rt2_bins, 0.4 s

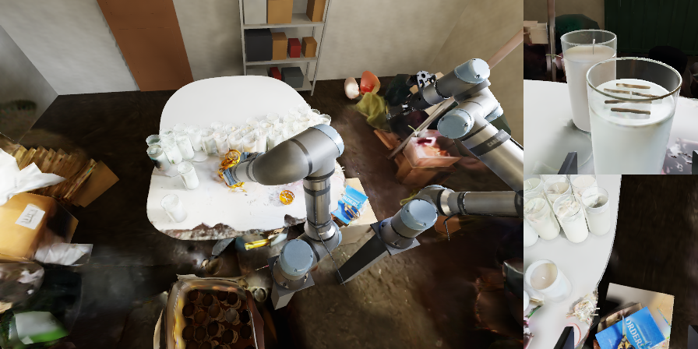R 371 -332 434, 50 2 -87, 1 -100 -2, 88. L 478 50 113, -8 -91 -40, -100 8 1, 87. Camera -196 467 1023, 58 -19 -79, -31 -95 0

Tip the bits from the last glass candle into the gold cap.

0 128 128 128 128 128 128 0 126 117 119 126 127 128 0
